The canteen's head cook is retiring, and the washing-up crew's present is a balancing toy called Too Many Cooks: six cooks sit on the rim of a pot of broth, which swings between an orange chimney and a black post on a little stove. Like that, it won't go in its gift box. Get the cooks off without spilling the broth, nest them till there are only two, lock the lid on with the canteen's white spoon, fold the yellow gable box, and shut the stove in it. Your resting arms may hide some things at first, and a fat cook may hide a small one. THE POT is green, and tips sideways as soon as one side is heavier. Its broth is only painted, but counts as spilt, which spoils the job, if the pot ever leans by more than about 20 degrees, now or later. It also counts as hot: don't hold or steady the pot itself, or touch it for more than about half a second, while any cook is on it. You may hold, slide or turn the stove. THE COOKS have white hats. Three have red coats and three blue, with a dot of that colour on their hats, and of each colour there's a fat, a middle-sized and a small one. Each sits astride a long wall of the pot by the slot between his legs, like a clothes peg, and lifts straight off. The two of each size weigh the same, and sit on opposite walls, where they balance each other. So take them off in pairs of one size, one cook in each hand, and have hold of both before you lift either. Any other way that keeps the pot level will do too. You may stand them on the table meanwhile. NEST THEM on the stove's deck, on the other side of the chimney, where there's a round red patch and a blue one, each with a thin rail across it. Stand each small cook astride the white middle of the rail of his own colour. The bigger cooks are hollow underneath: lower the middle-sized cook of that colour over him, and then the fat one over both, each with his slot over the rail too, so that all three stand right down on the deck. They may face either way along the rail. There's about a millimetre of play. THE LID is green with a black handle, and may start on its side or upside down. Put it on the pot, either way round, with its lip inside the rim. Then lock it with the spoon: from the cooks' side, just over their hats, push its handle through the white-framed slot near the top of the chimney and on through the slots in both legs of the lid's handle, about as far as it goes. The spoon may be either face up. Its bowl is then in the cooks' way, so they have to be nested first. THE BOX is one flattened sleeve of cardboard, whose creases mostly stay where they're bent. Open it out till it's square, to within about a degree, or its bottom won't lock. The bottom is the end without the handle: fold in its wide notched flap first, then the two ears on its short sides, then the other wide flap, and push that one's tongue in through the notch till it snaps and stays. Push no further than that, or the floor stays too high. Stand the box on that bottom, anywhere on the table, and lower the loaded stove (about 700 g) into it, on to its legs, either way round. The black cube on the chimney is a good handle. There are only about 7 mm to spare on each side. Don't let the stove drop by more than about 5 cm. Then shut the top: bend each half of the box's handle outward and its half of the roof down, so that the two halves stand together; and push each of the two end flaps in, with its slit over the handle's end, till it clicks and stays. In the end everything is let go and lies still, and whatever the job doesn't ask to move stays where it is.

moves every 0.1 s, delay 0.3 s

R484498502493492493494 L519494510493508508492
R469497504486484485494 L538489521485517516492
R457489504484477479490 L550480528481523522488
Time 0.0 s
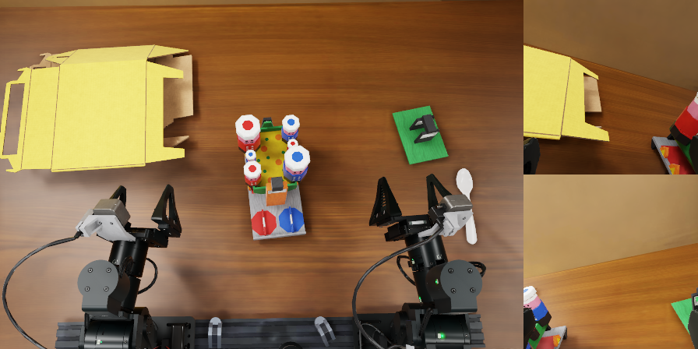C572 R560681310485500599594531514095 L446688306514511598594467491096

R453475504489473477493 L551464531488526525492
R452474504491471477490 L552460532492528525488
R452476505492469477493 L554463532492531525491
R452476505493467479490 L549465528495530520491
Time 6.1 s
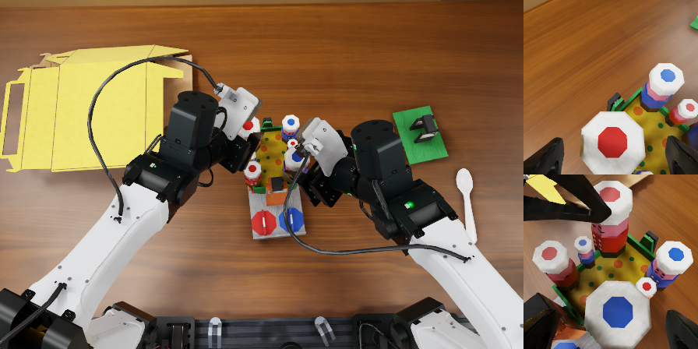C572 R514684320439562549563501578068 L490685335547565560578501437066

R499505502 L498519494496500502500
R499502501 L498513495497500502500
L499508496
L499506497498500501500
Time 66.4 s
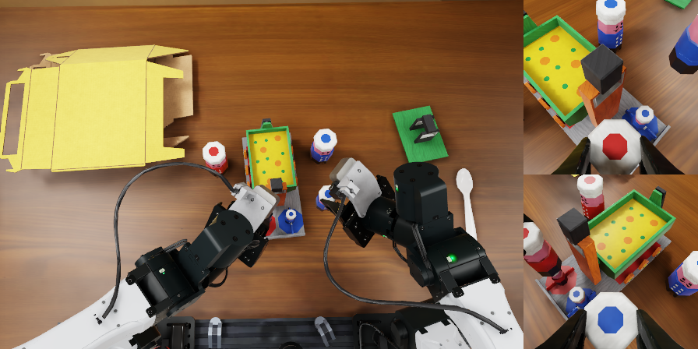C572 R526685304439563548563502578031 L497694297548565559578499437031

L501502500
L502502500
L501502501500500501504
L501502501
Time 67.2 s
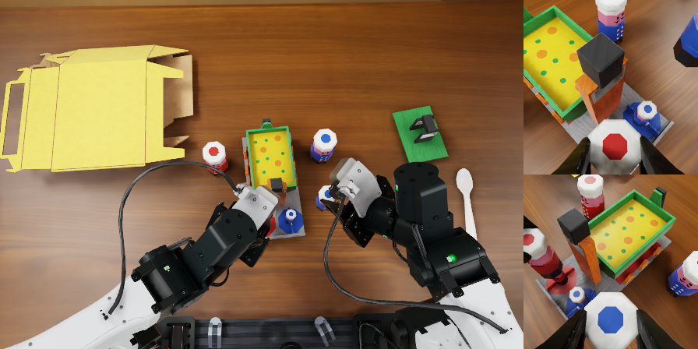C572 R526685304439563548563502578031 L497696297547567557578499437031

L501499500500500500490
L500502500499500501490
L500505500499500502504
L500507500
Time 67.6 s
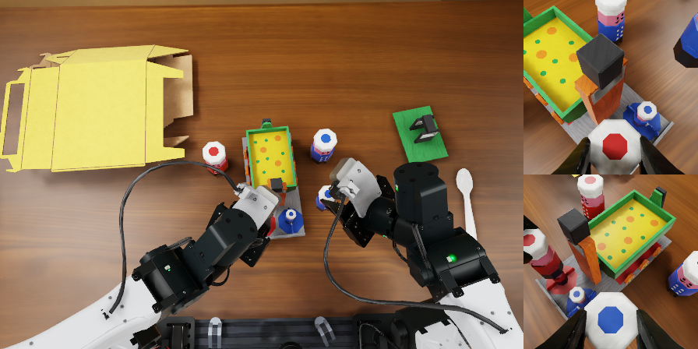C572 R526685304439563548563502578031 L498696297547567558578499437031

L500507499499500501490
L499507499500500500490
L499508498500500500504
L497512497
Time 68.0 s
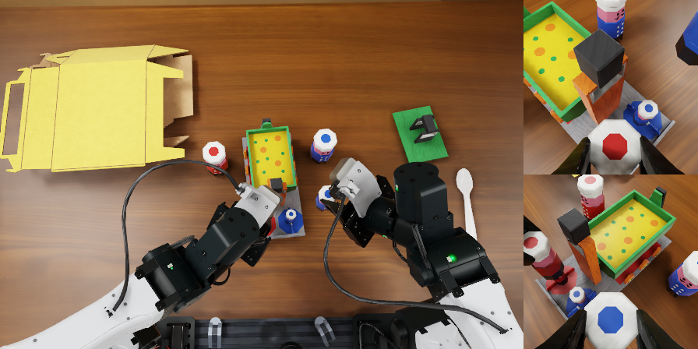C572 R526685304439563548563502578031 L498697297546568557578500437031

L496516496499501501490
L494520495
L493522493498501503504
L493522493498501503500
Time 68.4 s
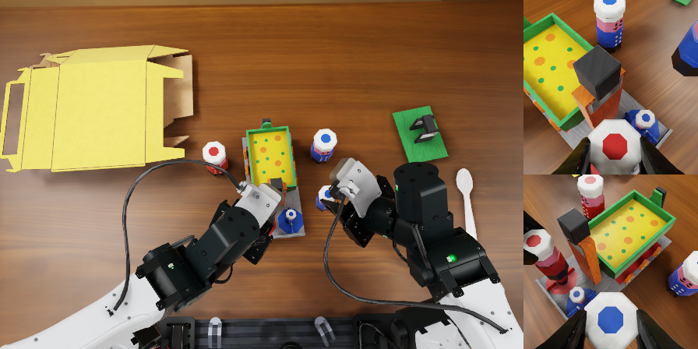C572 R526685304439563548563502578031 L499695298549565559578499437031

L493521494499500502490
L493519494499500503490
L493518494498500504504
L494515494498501503500
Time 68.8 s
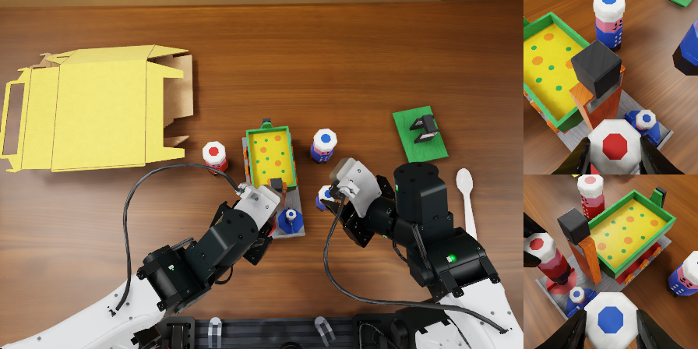C572 R526685304439563548563502578031 L499697298549564559578498437031

L494515494498501503490
L494515494498501503490
L494515494498501503504
L495512495498501503500
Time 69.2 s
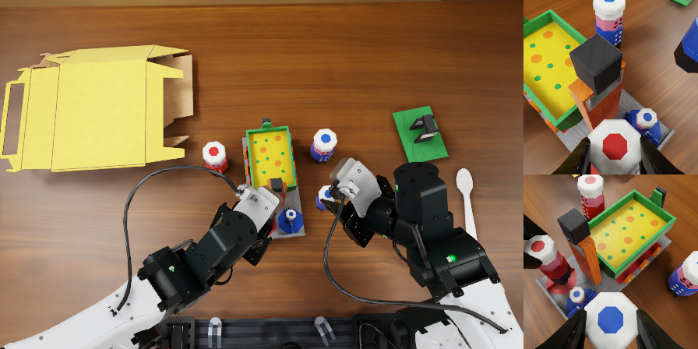C572 R526685304439563548563502578031 L499698298549564559578498437031

L498506497499500501490
L499503498
L499502499500500501504
hold
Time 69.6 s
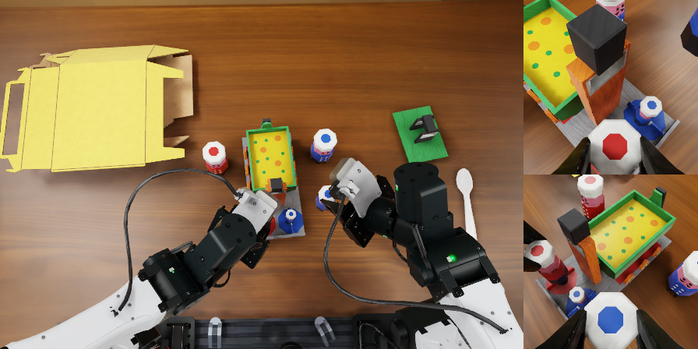C572 R526685304439563548563502578031 L498701297548566558578499437031

L501499500500500500490
hold
L501504500500500500504
L501508500
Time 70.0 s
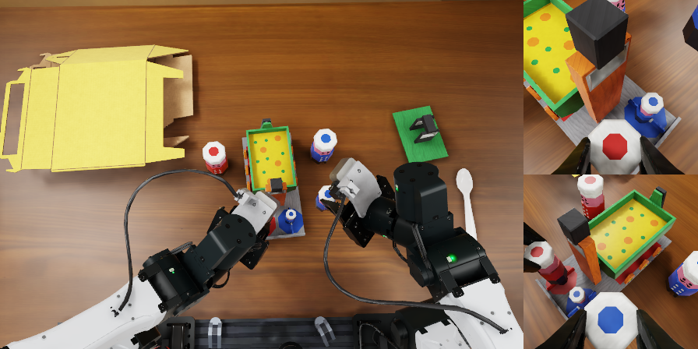C572 R526685304439563548563502578031 L497702297548566558578499437031

L501508500500500500490
L499511499
L500510500
L500509500
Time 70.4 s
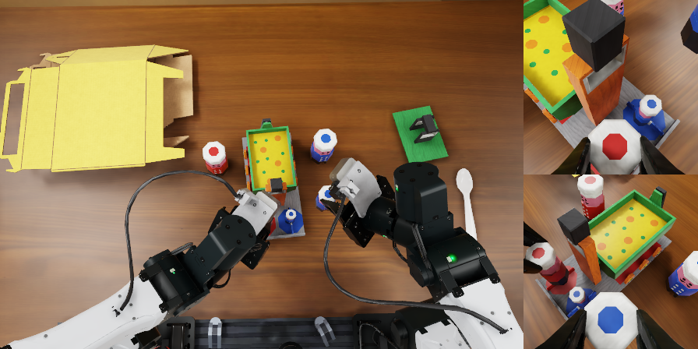C572 R526685304439563548563502578031 L498702297548565558578499437031

L499508500
L500508500
L500509500
L499510499
